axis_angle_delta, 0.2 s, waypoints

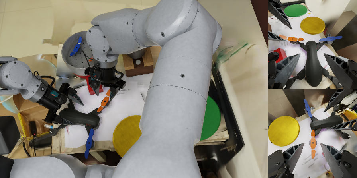R 353 -62 80, -35 21 -92, 52 86 0, 48. L 304 39 61, -22 -54 -81, -93 37 0, 72. Camera -19 -193 876, 44 3 -90, -8 -99 -7

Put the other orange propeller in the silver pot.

right position: 0.0 0.0 0.0; gripper: 4.8
left position: 0.0 0.0 -0.8; rotation: 0.78 -0.42 -0.46 0.2; gripper: 7.3
